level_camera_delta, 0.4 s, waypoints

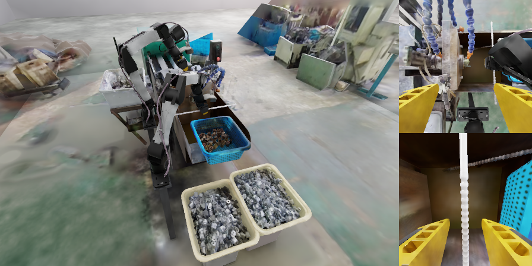R 24 671 1038, 27 96 7, 31 -2 -95, 52. L -98 432 1165, 45 88 14, 31 -1 -95, 93. Camera 1490, 0 64 77, 100 0 0

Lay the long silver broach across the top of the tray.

R501463498499500501503 L500500500500500500501
